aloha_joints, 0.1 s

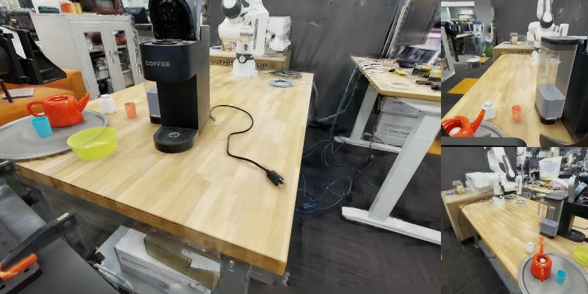R joints 34 82 24 55 18 1, 357 182 202, 96 28 -5, 28 -96 0, 64. Camera 130 -445 323, 73 46 -51, 54 -84 2
[0.602, 1.433, 0.417, 0.962, 0.313, 0.016, 0.87]

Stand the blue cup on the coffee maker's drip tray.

[0.727, 1.550, 0.364, 1.097, 0.443, 0.032, 0.93]
